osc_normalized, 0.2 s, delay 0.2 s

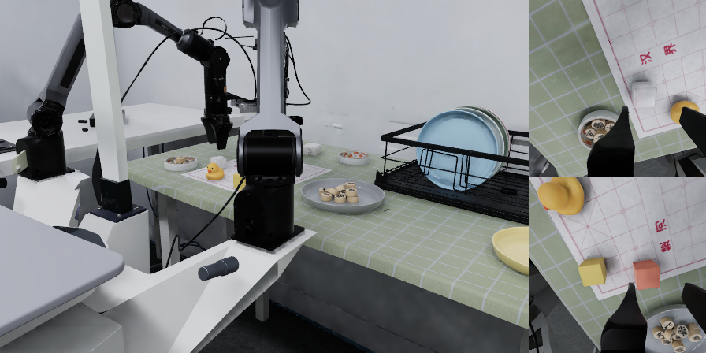R 357 -72 85, 0 0 -100, 86 -50 0, 59. L 378 127 77, -1 0 -100, -50 -86 0, 61. Camera -567 -676 372, 79 54 -30, 57 -82 0

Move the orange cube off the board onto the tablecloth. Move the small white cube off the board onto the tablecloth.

[-0.007, 0.001, -0.017, 0.000, 0.000, 0.000, -0.16, 0.000, -0.003, -0.007, 0.000, -0.004, -0.001, -0.20]
